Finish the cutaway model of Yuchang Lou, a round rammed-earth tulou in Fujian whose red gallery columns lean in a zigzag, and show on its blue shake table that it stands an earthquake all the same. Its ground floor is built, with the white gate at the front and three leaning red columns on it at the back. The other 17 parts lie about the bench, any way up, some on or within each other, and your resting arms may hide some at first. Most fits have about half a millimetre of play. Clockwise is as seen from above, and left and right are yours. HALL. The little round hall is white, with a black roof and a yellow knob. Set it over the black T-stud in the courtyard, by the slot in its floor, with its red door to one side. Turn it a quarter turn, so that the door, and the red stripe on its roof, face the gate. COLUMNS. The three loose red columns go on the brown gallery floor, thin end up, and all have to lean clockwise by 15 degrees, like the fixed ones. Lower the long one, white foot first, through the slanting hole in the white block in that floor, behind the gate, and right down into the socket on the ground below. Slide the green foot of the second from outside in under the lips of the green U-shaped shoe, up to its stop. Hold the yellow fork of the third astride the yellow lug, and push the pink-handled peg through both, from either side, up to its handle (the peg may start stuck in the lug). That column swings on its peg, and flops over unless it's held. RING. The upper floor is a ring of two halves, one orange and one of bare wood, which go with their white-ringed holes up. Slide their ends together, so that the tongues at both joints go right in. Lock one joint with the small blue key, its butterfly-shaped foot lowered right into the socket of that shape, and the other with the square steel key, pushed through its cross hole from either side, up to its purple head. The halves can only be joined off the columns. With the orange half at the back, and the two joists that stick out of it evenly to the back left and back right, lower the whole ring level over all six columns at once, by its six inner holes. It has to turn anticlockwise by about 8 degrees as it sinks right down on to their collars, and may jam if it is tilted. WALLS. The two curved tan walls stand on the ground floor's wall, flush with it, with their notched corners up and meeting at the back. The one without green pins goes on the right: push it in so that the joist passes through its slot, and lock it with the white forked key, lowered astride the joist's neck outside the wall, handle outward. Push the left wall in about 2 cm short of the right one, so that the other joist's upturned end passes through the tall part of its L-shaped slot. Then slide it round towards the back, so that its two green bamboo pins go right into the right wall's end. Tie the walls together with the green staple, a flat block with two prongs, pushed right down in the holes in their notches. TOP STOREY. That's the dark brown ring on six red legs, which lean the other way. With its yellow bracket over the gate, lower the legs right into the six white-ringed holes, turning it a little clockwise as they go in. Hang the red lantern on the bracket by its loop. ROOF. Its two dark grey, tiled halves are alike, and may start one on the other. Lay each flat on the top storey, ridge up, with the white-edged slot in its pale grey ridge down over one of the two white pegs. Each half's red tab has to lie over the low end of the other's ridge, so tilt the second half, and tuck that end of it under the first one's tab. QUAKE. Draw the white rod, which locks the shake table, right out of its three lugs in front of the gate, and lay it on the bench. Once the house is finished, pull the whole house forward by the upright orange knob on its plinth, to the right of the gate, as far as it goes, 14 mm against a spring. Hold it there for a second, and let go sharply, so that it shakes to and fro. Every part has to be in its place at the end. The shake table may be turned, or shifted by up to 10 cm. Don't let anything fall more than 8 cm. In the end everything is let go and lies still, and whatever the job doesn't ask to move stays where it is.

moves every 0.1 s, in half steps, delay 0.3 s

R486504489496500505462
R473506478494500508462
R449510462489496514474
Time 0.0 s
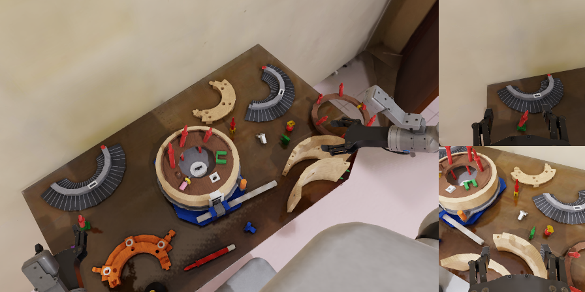C561 R568674349427558538546499589072e630637245 L410676288450526582585501552073e489668168

R435514451484494519492
R415518437478490523500
R402520426474486525500
R392520419474476525500
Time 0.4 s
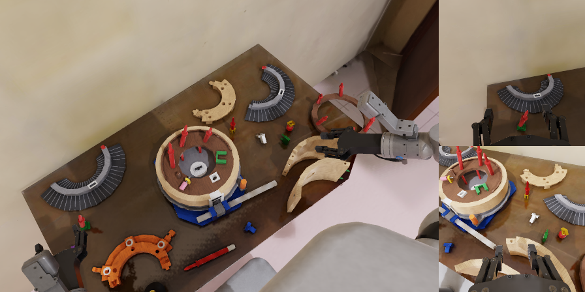C561 R561676343423554533544508589036e629638243 L410676288450526582585501552073e489668168

R390522416473470525500
R391524417474460521500
R392524415478452518500e508520595
R391524417487444509500e507518628
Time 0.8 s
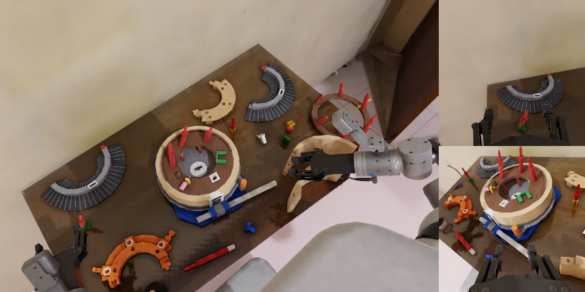C561 R541680328411544513529531591035e627642245 L410676288450526582585501552073e489668168

R394528416495436502500
R393524417508430493500
R392524421520430485500
R392518421533436483500e417514653
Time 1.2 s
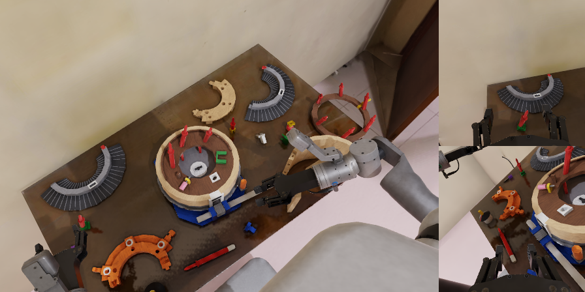C561 R520686309410535474492545589035e626646265 L410676288450526582585501552073e489668168

R391518423541440480500e392510641
R393518422549446477500
R388512419552454480500
R391510418550462484500
